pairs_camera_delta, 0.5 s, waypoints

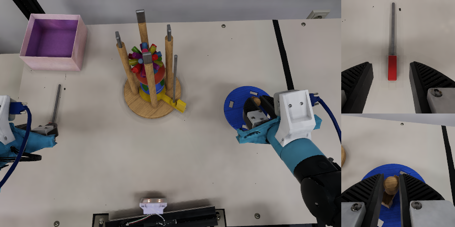R 196 -25 540, -16 -58 80, 98 -18 6, 20. L -316 36 574, 1 -24 97, 100 -2 -1, 47. Camera 622, 1 -33 -94

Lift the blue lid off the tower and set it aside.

R: position x=+7 y=+21 z=+58 rotation rx=+0.5 ry=+0.3 rz=+0.9 grip=-20 | L: position x=+0 y=+0 z=+1 rotation rx=-0.1 ry=-0.1 rz=+0.2 grip=+1
